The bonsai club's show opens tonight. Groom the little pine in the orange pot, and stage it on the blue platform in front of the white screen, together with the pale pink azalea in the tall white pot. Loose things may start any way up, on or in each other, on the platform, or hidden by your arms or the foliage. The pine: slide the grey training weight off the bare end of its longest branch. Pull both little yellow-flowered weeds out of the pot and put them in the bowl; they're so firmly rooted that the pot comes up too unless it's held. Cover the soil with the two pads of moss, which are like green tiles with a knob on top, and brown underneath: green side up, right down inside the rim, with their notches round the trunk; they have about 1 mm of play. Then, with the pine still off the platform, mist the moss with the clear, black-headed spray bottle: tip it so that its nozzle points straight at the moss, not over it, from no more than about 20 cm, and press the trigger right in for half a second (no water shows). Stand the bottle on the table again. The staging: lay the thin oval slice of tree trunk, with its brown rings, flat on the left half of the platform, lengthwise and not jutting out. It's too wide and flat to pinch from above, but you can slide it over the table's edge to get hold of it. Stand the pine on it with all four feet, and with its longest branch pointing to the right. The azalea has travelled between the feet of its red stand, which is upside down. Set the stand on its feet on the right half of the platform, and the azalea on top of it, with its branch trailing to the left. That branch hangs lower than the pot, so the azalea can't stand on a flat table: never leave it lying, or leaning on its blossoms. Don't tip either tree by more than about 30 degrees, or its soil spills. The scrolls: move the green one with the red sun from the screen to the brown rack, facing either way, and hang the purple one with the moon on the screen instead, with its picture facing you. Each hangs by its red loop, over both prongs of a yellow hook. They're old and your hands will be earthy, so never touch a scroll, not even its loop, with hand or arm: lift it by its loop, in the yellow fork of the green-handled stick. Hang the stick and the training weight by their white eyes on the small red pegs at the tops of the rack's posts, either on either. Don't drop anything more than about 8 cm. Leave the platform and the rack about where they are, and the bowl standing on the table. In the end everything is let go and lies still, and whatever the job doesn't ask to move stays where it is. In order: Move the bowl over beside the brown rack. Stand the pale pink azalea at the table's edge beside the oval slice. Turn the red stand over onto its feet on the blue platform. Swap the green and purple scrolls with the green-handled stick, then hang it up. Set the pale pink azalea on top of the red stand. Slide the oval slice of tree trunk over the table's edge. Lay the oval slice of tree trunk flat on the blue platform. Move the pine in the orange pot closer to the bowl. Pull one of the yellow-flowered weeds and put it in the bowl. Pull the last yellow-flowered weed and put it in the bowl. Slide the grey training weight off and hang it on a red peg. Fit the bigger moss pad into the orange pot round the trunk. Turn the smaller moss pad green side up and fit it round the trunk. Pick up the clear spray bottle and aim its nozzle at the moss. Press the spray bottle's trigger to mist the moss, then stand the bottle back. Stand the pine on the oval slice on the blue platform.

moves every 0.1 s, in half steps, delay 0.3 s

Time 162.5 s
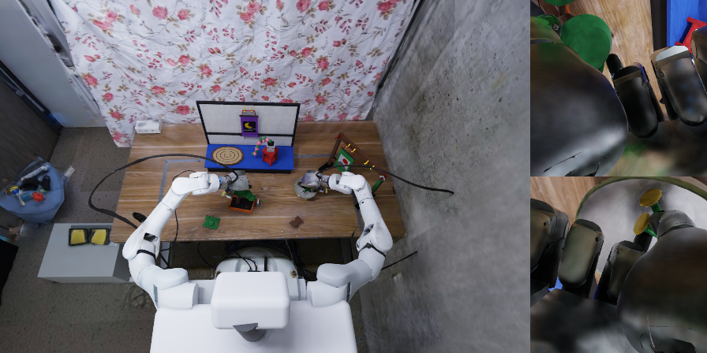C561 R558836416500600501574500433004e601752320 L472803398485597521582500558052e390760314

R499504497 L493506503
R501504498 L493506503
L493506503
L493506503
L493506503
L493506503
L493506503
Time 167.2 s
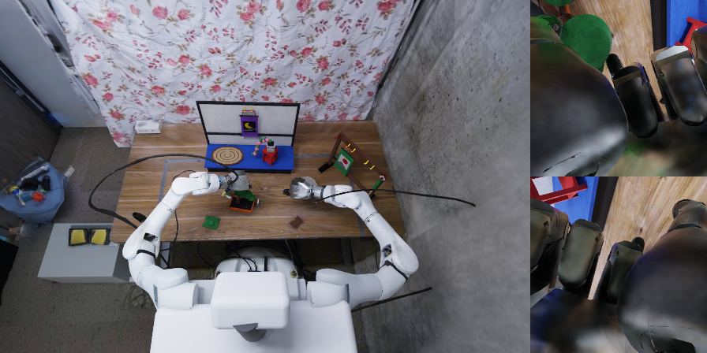C561 R537812401492591541594520474042e616744301 L472803398485597521582500558052e390760314

R400538456544454502500 L493506503
R409550467538458503500 L493506503
R419556478535462501500 L493506503
R442546491526472500500 L493506503
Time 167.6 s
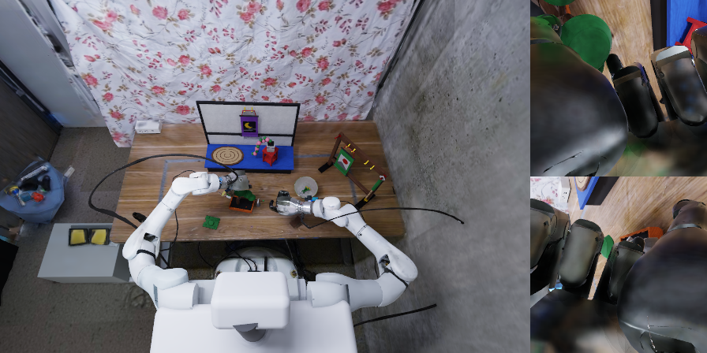C561 R517813388473570566596519519042e615750294 L472803398485597521582500558052e390760314

R458532494518480502500 L493506503
R481516500509492501500 L493506503
R494508501 L493506503
L493506503
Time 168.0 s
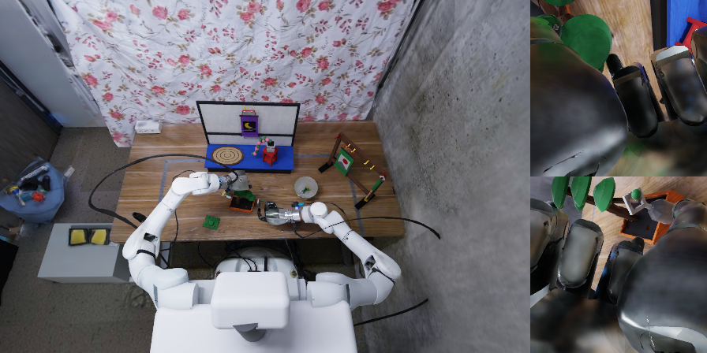C561 R502822384456554571588512546042e609762296 L472803398485597521582500558052e390760314

L493506503
L493506503
L493506503
L493506503
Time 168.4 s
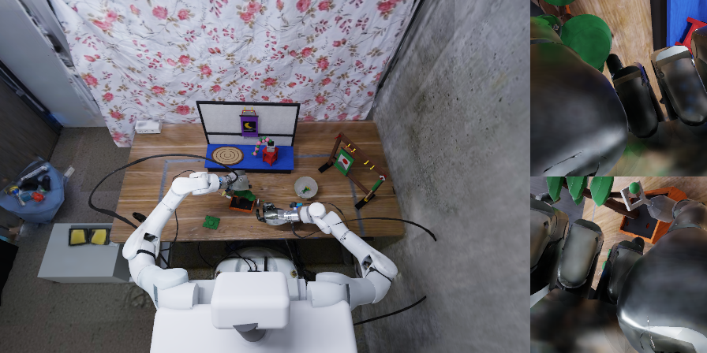C561 R501824384454553571587511548042e607764297 L472803398485597521582500558052e390760314

L493506503
L493506503
L493506503
L493506503
L493506503
L493506503
R492506509 L493506503
R485510519499500497500 L493506503
R485514523 L493506503
R486516525 L493506503
R488518523 L493506503
R488518523e485502526 L493506503
R493510515e495496518 L493506503
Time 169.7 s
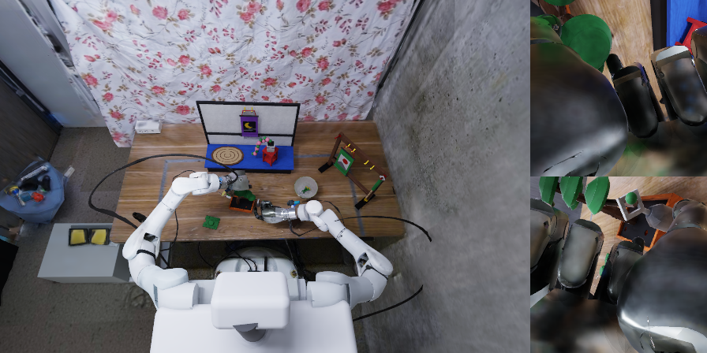C561 R498826387454553572587510548042e604766300 L472803398485597521582500558052e390760314

R499504504 L493506503
L493506503
L493506503
L493506503
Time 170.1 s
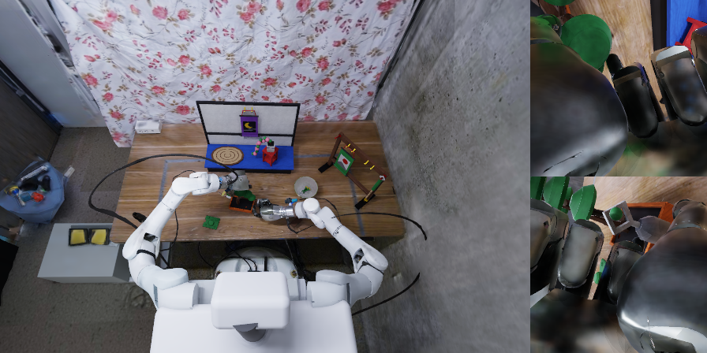C561 R496829391454553571587510548042e601767304 L472803398485597521582500558052e390760314

L493506503
L493506503
L493506503
L493506503
L493506503
L493506503
L493506503
L493506503
R500500500501500498464 L493506503
R500500500501500498464 L493506503
R500502500500500500491 L493506503
R500502500500500500491 L493506503
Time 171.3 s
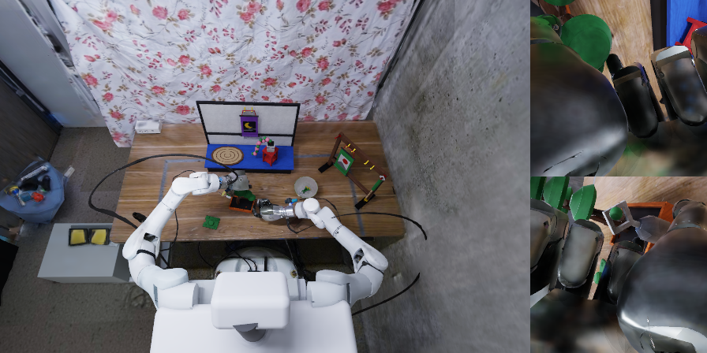C561 R496829391455553572587510548031e601767304 L472803398485597521582500558052e390760314

R500500500500500500491 L493506503
L493506503
L493506503
L493506503
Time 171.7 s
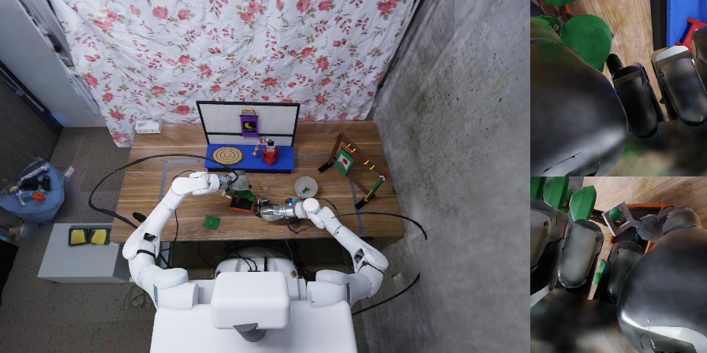C561 R496829391455553572587510548019e601767304 L472803398485597521582500558052e390760314

L493506503
L493506503
L493506503
L493506503
L493506503
L493506503
L493506503
L493506503
L493506503
L493506503
R504500498496500495490 L493506503
R508498498495500490490 L493506503
R511496498494500487490 L493506503
R513496499493500486490 L493506503
R513496499493500486490 L493506503
R513494499494502487490 L493506503
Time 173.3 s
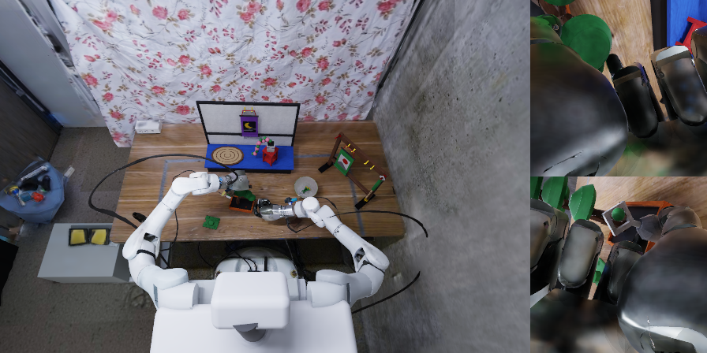C561 R497828390457557570588507547019e602765305 L472803398485597521582500558052e390760314

R510494499494502487490 L493506503
R510494499493500488490e507476522 L493506503
R510492499497500491490e507476519 L493506503
R512492503498500492490 L493506503
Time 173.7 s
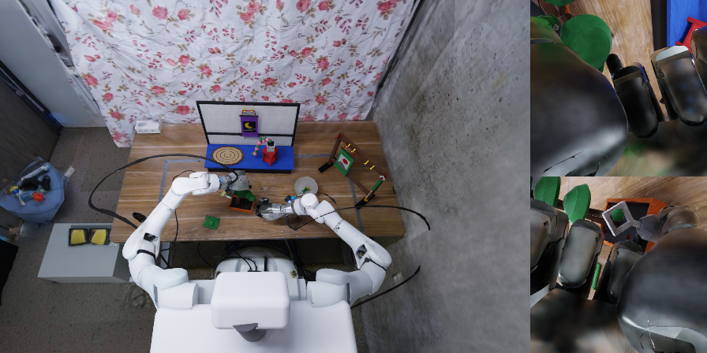C561 R499828389464565567589501546019e603762307 L472803398485597521582500558052e390760314

R509490501 L493506503
R509488501 L493506503
R511490502 L493506503
R512490503 L493506503
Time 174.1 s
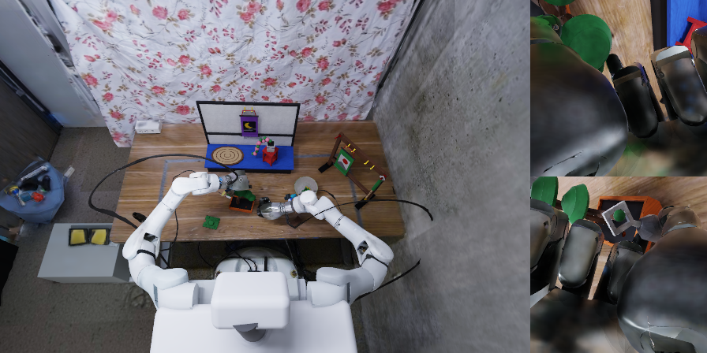C561 R501827389468569565589497546019e604759310 L472803398485597521582500558052e390760314

R512492500 L493506503
R512492500 L493506503
R514492500 L493506503
R517492499 L493506503
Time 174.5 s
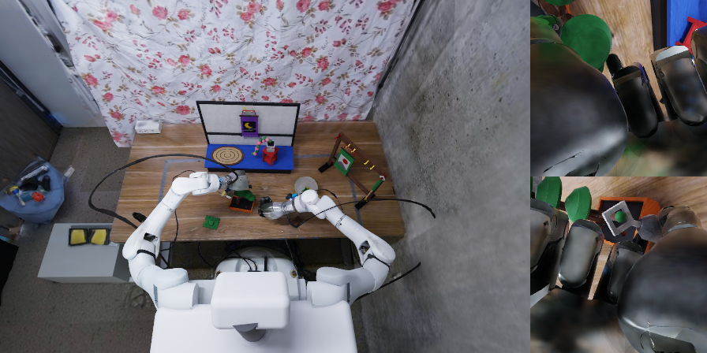C561 R502826389468569565588497547019e605758309 L472803398485597521582500558052e390760314

R522492500 L493506503
R525492497 L493506503
R517496499 L493506503
R506498502e505488503 L493506503
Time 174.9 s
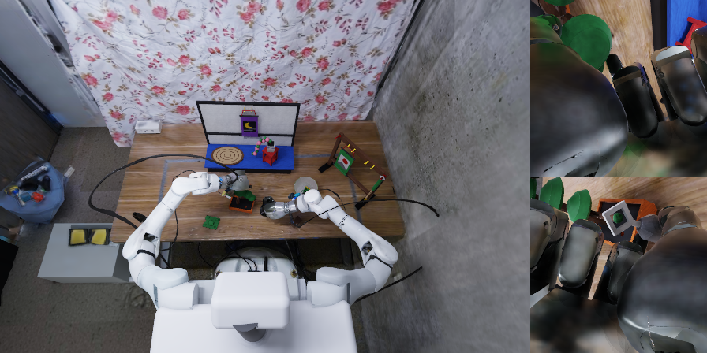C561 R505824388468569565588497547019e607756308 L472803398485597521582500558052e390760314

Re504490505 L493506503
L493506503
L493506503
R502498504 L493506503
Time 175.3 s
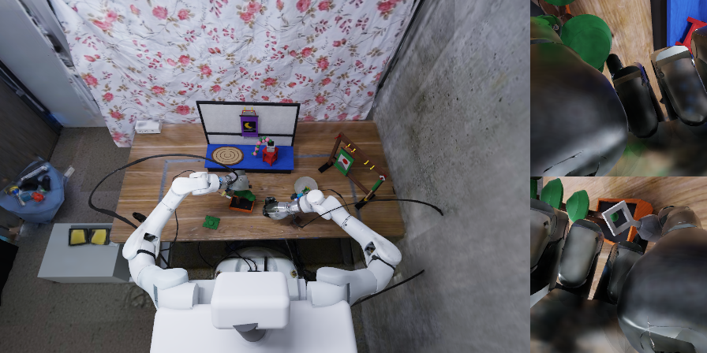C561 R508824388468569565588497546019e609754307 L472803398485597521582500558052e390760314

L493506503
L493506503
L493506503
L493506503
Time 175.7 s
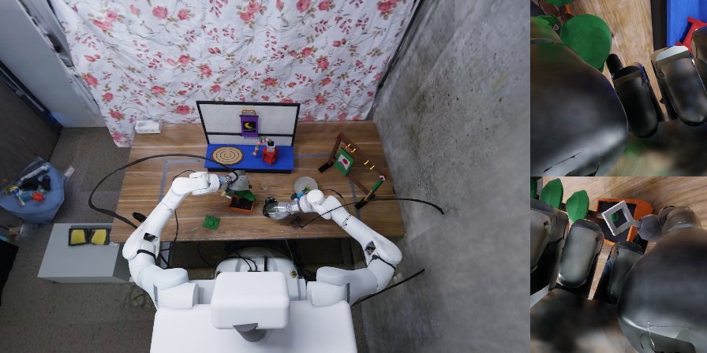C561 R508824388468569565588497547019e609753308 L472803398485597521582500558052e390760314

L493506503
L493506503
L493506503
R511498509505510496490 L496488499502498501526
R523498520509518494490 L498468499502498501526
R539494532517532489490 L498450496497494491515
R552490548521546485490 L498434499494490480500
